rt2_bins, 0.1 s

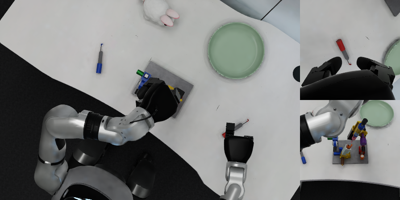R 353 -265 116, 33 9 -94, 71 63 31, 28, tips -10 56 134, -11 93 132, -47 33 64. L 318 5 364, 14 34 -93, 78 -61 -10, 29, tips 6 62 125, 8 100 131, 44 39 55. Camera 242 -26 1392, 6 4 -100, 50 -87 0

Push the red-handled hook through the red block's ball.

0 121 130 113 110 133 145 187 128 128 128 128 128 128 128 128 128 129 132 124 106 139 131 161 128 128 128 128 128 128 128 128 128
